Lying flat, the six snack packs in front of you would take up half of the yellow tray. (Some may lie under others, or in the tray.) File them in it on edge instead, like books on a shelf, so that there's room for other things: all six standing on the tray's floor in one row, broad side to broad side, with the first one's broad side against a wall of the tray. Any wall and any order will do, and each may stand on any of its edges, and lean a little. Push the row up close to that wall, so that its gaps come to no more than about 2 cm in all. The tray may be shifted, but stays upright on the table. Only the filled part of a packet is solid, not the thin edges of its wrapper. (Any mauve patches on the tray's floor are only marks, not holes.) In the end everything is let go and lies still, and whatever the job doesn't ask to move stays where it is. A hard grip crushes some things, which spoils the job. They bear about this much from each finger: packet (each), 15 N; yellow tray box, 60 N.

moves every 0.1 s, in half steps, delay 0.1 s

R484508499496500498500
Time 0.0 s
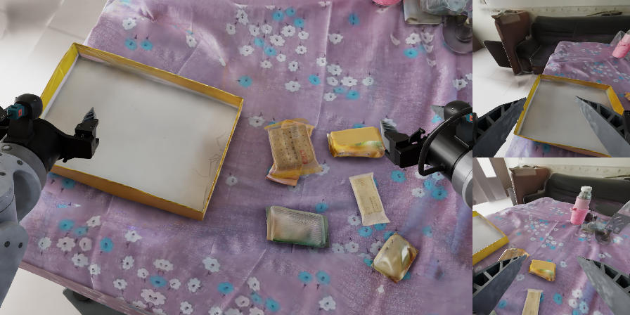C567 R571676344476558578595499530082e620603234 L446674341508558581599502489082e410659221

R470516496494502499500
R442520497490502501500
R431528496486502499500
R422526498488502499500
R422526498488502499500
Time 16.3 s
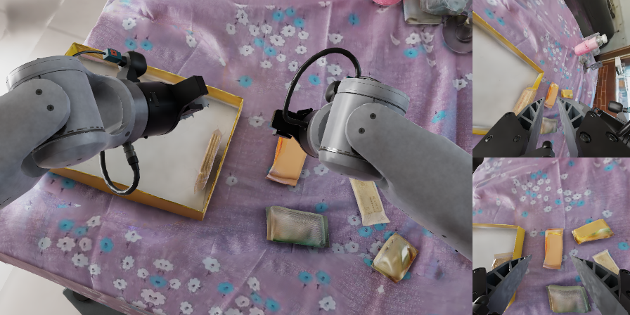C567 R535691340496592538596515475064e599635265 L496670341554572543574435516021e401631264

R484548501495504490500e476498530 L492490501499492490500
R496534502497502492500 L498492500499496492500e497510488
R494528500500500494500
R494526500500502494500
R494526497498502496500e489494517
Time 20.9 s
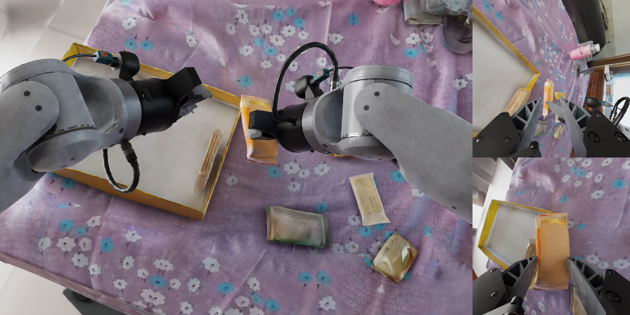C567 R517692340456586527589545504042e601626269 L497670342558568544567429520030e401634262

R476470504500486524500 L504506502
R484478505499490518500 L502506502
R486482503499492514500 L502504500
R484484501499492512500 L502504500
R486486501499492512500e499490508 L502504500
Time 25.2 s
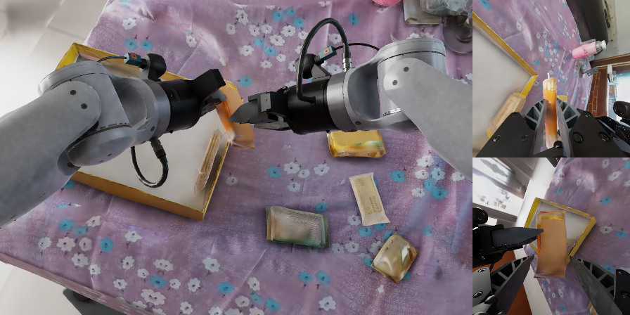C567 R511677339427567512568570523058e604619269 L504678347558569545568430520013e408637267

R536498477515478489508e517470489 L490508495499510516500
R534510469517474485500 L490504497499514518500
R532512469517472485500 L488508495500514520500
R527514468517470487500 L488506497500514520500
R527514468517472487500 L490508495500514522500
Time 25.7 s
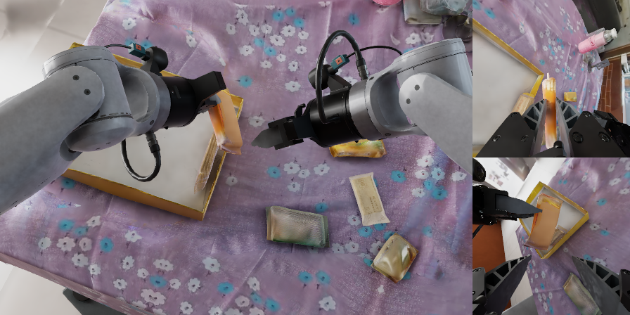C567 R519679332433574506567557548065e608614266 L501679346551577539579441513013e409634270

R529514465517472485500e511470491 L488506497500514522500
R529514465517472485500e511466491 L490506495500516522500
R530510471519472484500 L488506497500514520500
R528510472517472487500 L490506497500514520500
R528512470517472487500 L488508495500514522500
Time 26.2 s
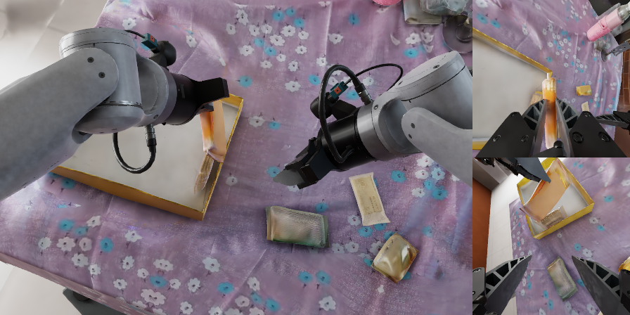C567 R527683323443582501557538572065e610609263 L498681345540586532590457503013e411631274

R528512470517472487500 L488506495500514522500
R527512468517472487500 L488506495500514520500
R527512468517472487500 L488506497500516520500e517494515
R527512468517470487500 L488508495500516522500
R525514468517470487500 L490506497500514520500
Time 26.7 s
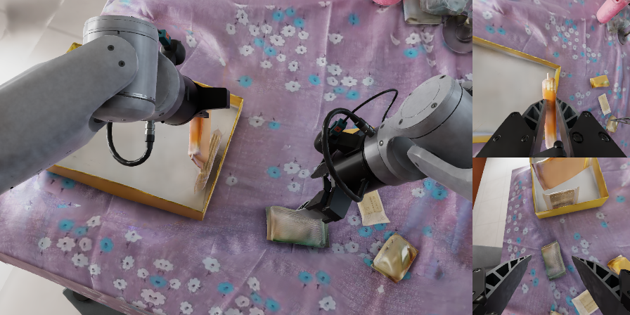C567 R533687315453588501541521588065e613607259 L495683343528592528596473492013e414628278

R520524474515476487500 L488506497500514520500
R514532481513480489500 L486508497500514522500
R507544489509484493500 L488506495500514522500e510460523
R503548494506488496500 L490506497499512518500e508454523
R500540496504492496500 L488502503501508514500
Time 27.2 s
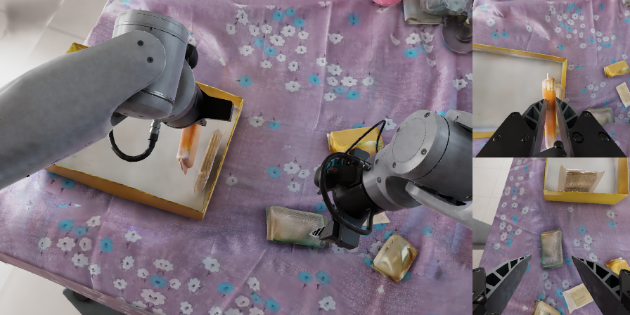C567 R538696310463593504522505597065e614606257 L492684342513596524597492479013e418623283

R498532496502494498500 L490502499499508512500
R498530498502494498500 L492504497499508512500
R500528500502496498500e493500515 L494504500501506510500e505466512
R498522498502496498500 L496504498500504506500e503460512
R498514502 L490498503501504508500
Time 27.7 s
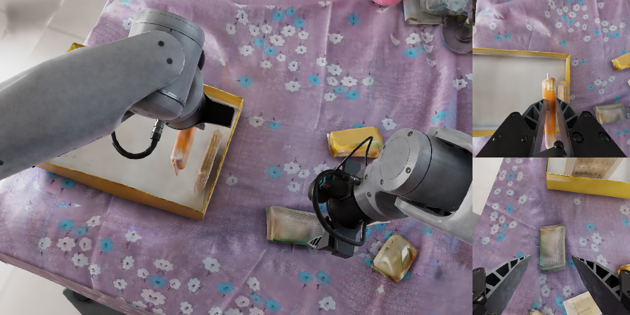C567 R538704309465593504518502598065e612608260 L491685341507597524596500473013e420617286

R496508504502496498500 L492500501500504506500
R498510502 L494502500500504506500
R498514500502496500500 L494504500500504506500e505474508
R500516500 L496502500e505470508
R500512498 L492500503500502506500
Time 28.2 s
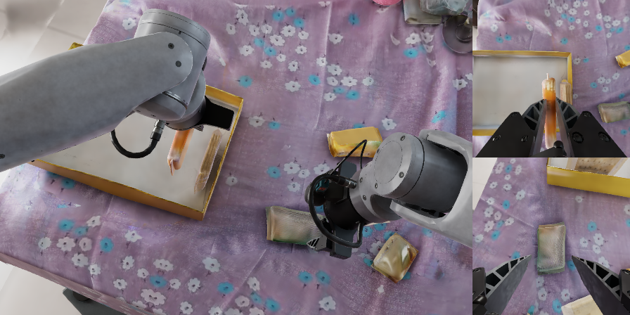C567 R538707310465594505515501599065e611608261 L490685341504597524596503471013e420613287

R498506500 L496502500
hold
hold
hold
R500502500502498498495 L498510500
R500504500502498498495 L500518500
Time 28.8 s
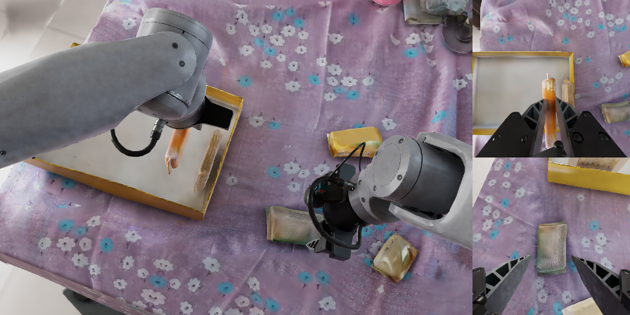C567 R538708310466594505515500599065e611609262 L489685342502597524595505470013e421611287

R500508498500498500494 L500540498
R500512500500498500494 L500556496
R502516500500498500495 L497568492
R502518500 L500570494
R504518500 L500562494
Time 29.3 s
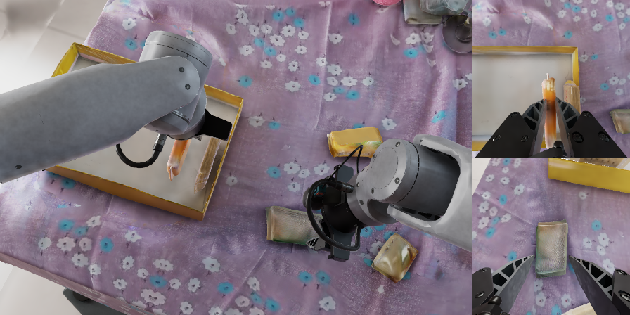C567 R538710310466594505513500599056e610610263 L489697342502597524595506470013e422616287

R502518500500498498500 L500552494
R502516498 L500536496
R500514498 L500524496
R500510500 L500510498
R500506500 L500506498
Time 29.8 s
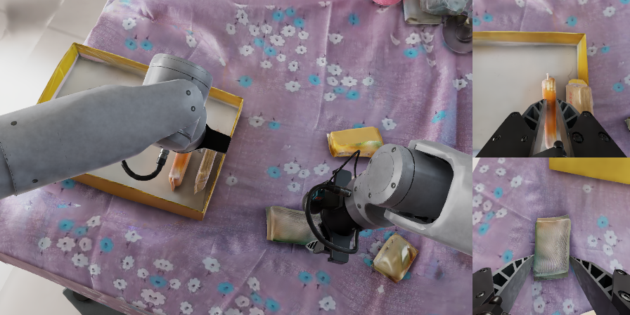C567 R539714309466594504512500599055e610611264 L489706342502597524595505470013e424621287

R500502500500498500495 L500506498500500500514e500490504
R500500500500498500495 L500504498500500500508e500490504
R500500502500500500494
R500500502500500500494
R500500502500500500494
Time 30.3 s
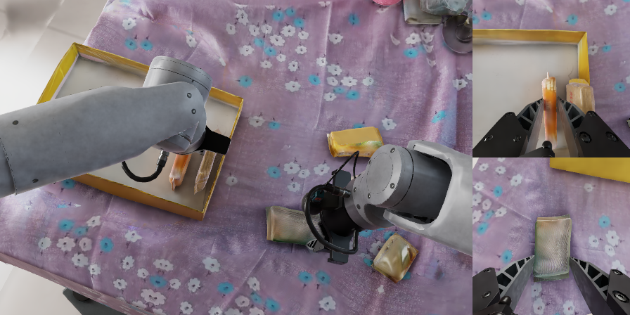C567 R539715309466594504512500599048e609611264 L489707341502597524595505470021e424620287

R500500500500500500494
R500500500500500500494
R500500500500500500494
R500500500500500500495
R500500500500500500495
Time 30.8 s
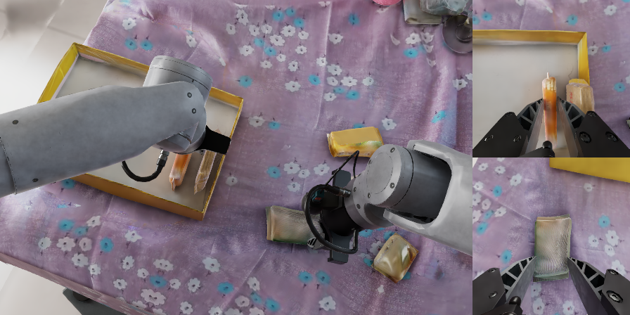C567 R539715310466594504512500599043e609611264 L489706341502597524595506470021e424619287

R500490500500500502507 L500490500
R500480500498502502500 L500478500
R498460504494510504500 L496454502
R497444508491516507500 L496436504
R490444521487520509500 L499428508502498496500
R482454530485522511500 L500432506501494494500
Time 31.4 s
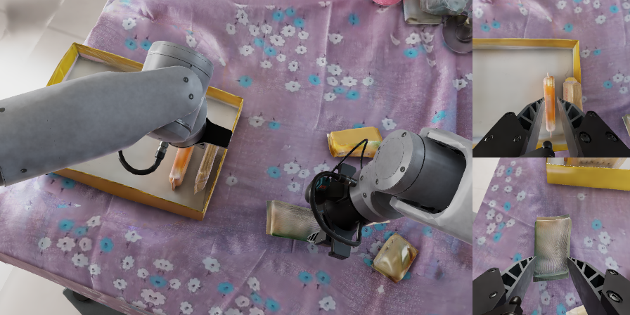C567 R538707309462593500519508598043e610609263 L489697341502597523595505470021e422615287

R475464536485522511500 L502446506505486488509
R469470537483522511500 L506460505506480479509
R465472539483522511500 L504474502504476476505
R467476537483522511500 L506480500504474474500
R467476535483522511500 L508482497504474472500
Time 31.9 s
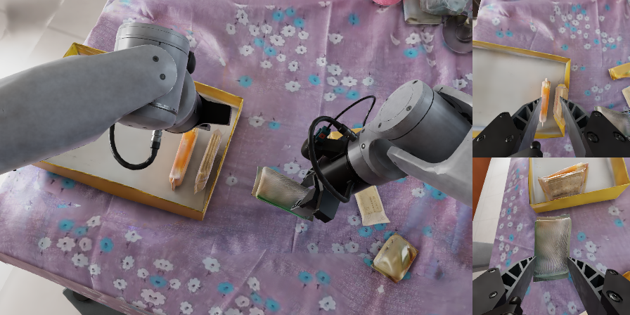C567 R530698318452587494537526589043e607609267 L491686342514595528598490485029e416613284

R467476535483522509500 L508480497504474472500
R465476537483522509500 L508482497504474474500
R465476537483522511500 L508482497504474472500
R467476535483522511500 L508482495502474472500
R467476535483522511500 L506482498502472474500
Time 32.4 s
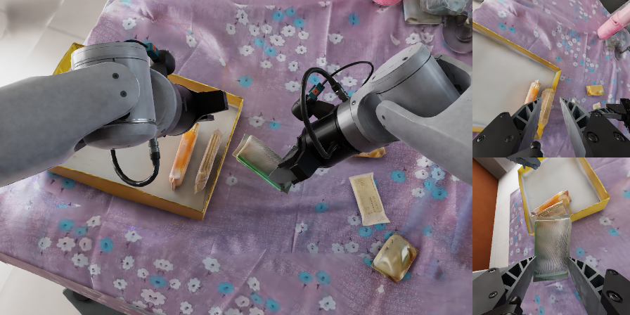C567 R522691327442581492551544574043e603611273 L495680341530588537593465508029e408616278

R465476535483522511500 L508482497504474474500e477528470
R467476535481522512500e476492526 L508482497504474472500e477530468
R469476533483522511500e478486526 L506484498504474474500
R475478534489518507500 L504486496502478478500
R480484524490512505500 L504490496503484484500
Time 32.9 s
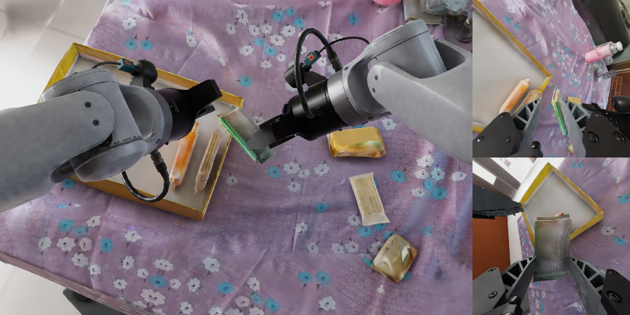C567 R514686334432573492558560555043e598612278 L497676342539579548579445526029e403621272

R483486517490510505500 L502492498501488486500
R485488513492510505500 L502492500501488488500
R487492513494508504500e489480513 L500494500501488490500
R489494509494506504500e487476515 L502496498501492492500
R493492513496504500500 L498496500501494492500
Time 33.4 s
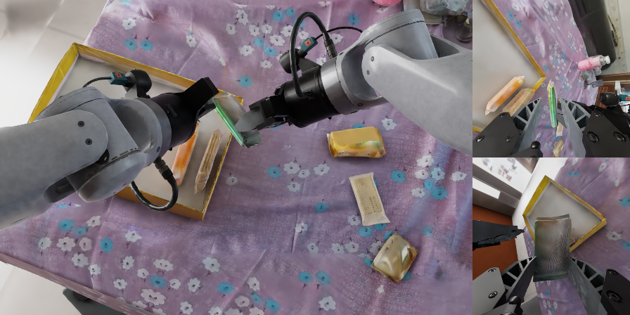C567 R509682339427568493560568543043e595611281 L499673341543572554567434534029e401623269

R495492510 L498496500501494494500
R495494506498504502500 L498498500500494494500
R493494507496506502500 L500496500501494494500
R493494507496506502500e491480511 L498496502501492494500
R494496504e491480509
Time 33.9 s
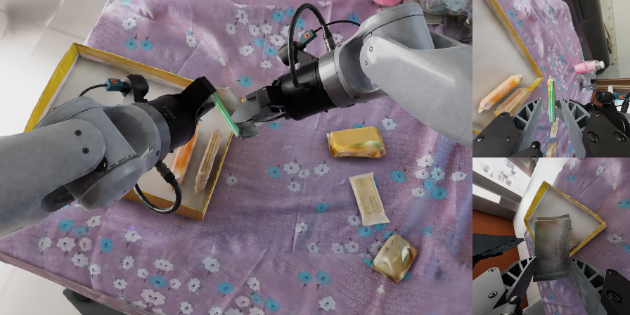C567 R508681341426567494560570538043e593609282 L499671341544569558561430536029e400625267

R500496504
R500496502
hold
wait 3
L507508507500500500495
L511516513500500500495
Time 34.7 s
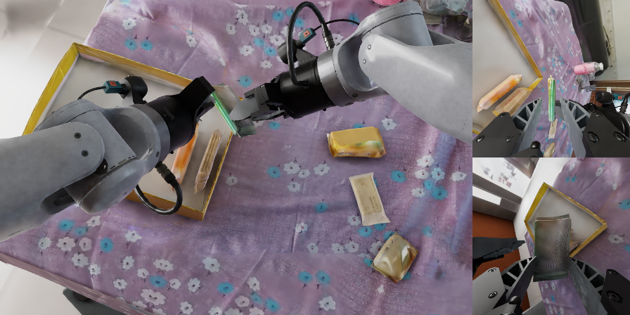C567 R507680342426567494561570538043e593606283 L499671341544568558560429537028e401625267

L520528520500500500494
L526538526
Re493480507 L520530518
Re491478509 L511518509
L504510504498502502495
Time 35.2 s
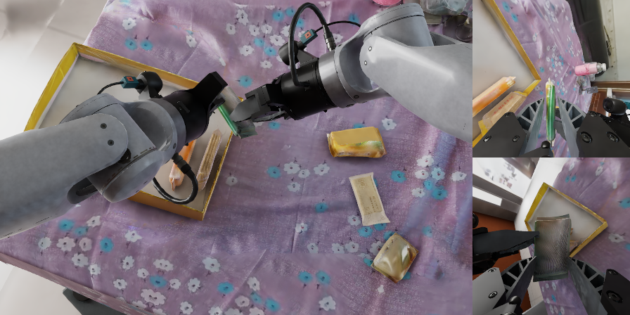C567 R508680341426567494561570537043e592605284 L503677347544568559560429537022e405628270

R496498500 L504506498498502502495
L502504498500500500494
L502502500500500500494
L502500500500500500494
L502500500500500500495
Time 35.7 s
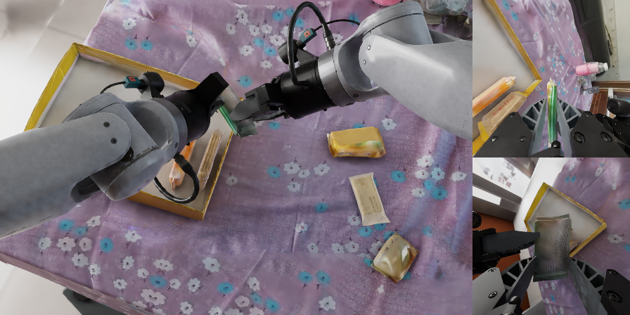C567 R508680341426567495561570538043e592604284 L503678347544568558560429538014e406629271

hold
hold
hold
hold
R498500500500500502518
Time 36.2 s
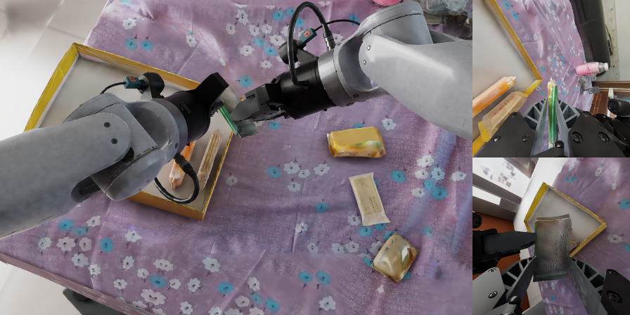C567 R508680341426567495561570538043e592604284 L503678347544569558560429538012e406629271

R500498500500500502518
R512492501500500500511
R526484504e506476496
R545476508504496498500e507468493 L496500500500502502500
R557476511508492495500 L494502500500504504500
